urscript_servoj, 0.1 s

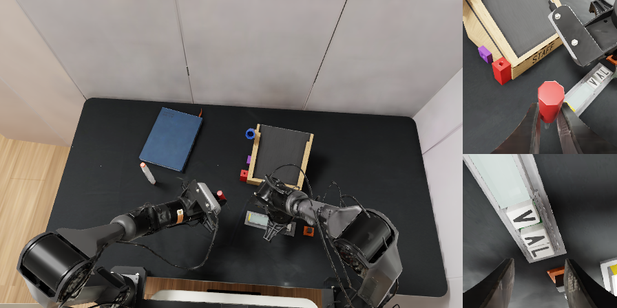R joints 46 111 -60 -11 61 -5, 207 -138 50, -10 -30 -95, 86 -51 7, 40. L joints -31 87 -22 47 -34 -36, 241 57 142, 42 -73 -54, -80 -58 16, 14. Camera -15 18 1012, 41 2 -91, 5 -100 1
servoj([0.8039, 1.9332, -1.0411, -0.1929, 1.0628, -0.0951]) # right
rq_move(153) # right
servoj([-0.5429, 1.5241, -0.3821, 0.8274, -0.5955, -0.6225]) # left
rq_move(220) # left

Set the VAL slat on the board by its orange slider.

servoj([0.6976, 1.8349, -0.9355, -0.1280, 0.9769, 0.0878]) # right
rq_move(152) # right
rq_move(255) # left
